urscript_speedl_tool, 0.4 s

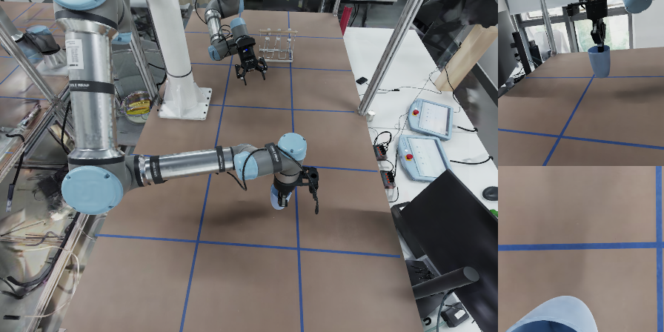R 121 831 440, 0 100 0, -8 0 -100, 4. L 34 757 1024, 28 44 -85, -96 16 -23, 87. Camera 1006, 0 81 58, 100 -1 0

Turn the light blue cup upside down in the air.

speedl(in_tool([-0.016, -0.068, -0.012, 0.08, 0.00, 0.00]), a=5) # right
rq_move(255) # right
speedl(in_tool([0.000, 0.000, 0.000, 0.00, 0.00, -0.01]), a=5) # left
rq_move(0) # left
